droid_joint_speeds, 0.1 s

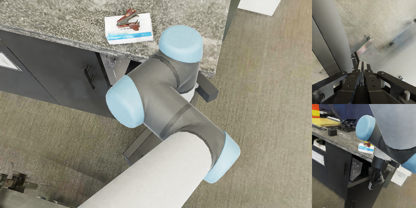R joints -209 -48 93 -120 -101 15, 564 -214 327, -31 -5 -95, -64 -73 25, 1. Camera 379 -224 1075, 31 8 -95, 25 -97 0

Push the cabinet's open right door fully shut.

[0.20, -0.16, 0.50, -1.02, 0.37, -0.92, 1.00]
